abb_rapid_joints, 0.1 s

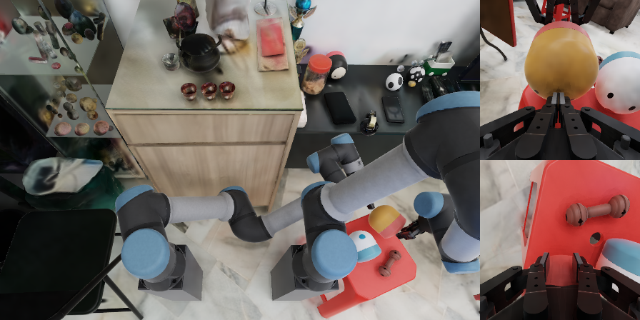R joints -270 -70 133 -139 -92 55, 128 -616 102, -3 23 -97, -58 79 21, 30. L joints -247 40 -62 -80 -150 62, 247 -526 83, -75 -44 -49, -59 78 21, 1. Camera -152 18 1104, 51 -2 -86, 0 -100 2
T_ROB_R: MoveAbsJ [-269.9,-69.9,132.6,-139.3,-91.9,55.2], vmax, fine, tool0;
T_ROB_R: g_MoveTo 30.3;
T_ROB_L: MoveAbsJ [-246.9,40.5,-62.2,-80.1,-149.8,62.3], vmax, fine, tool0;
T_ROB_L: g_MoveTo 1.2;

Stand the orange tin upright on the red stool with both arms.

T_ROB_R: MoveAbsJ [-270.1,-69.9,133.5,-139.6,-91.5,55.7], vmax, fine, tool0;
T_ROB_R: g_MoveTo 30.2;
T_ROB_L: MoveAbsJ [-247.7,40.4,-62.2,-79.1,-150.1,63.6], vmax, fine, tool0;
T_ROB_L: g_MoveTo 0.1;
